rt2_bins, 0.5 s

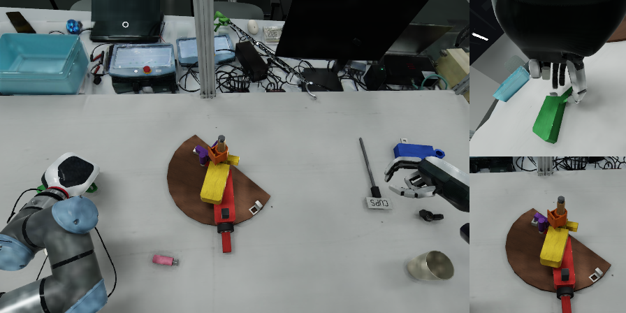R 460 -506 226, 16 97 -19, 95 -21 -24, 38, tips -29 109 192, -30 162 193, -52 159 185, -19 106 114, -62 116 85. L 558 406 57, 0 0 -100, -98 17 0, 50, tips -66 -97 180, -64 -166 183, -84 -159 173, -37 -102 119, -79 -117 77. Camera 186 -29 844, 50 -7 -86, -6 -100 5

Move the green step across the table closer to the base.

0 128 128 128 128 128 128 158 128 128 128 128 128 128 128 128 128 128 128 128 128 128 128 128 128 124 128 128 128 141 128 128 128 128 128 128 128 128 128 128 128 128 128 128 128
